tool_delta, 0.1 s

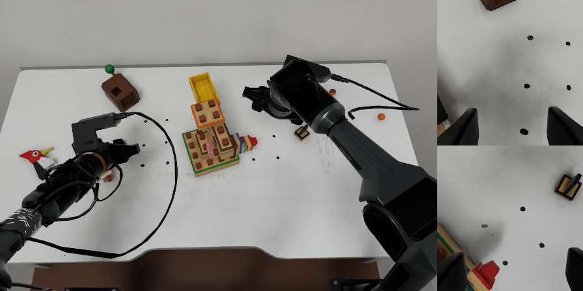R 128 647 408, 7 93 37, 93 7 -35, 63. L -263 716 347, 2 76 65, 98 -16 15, 45. Camera 850, -1 90 44, 100 1 0

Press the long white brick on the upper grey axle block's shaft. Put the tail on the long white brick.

R505522530493496514499 L482489492510492487501
